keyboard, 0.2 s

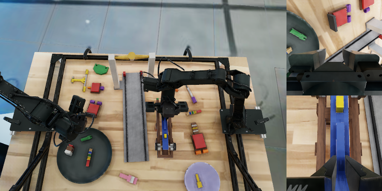R 119 939 301, -1 87 -50, -100 -1 1, 10. L -245 882 281, 36 88 31, 33 -43 84, 34. Camera 1037, 2 92 40, 100 -2 0

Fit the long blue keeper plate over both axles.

R> r2 z13 L> x1
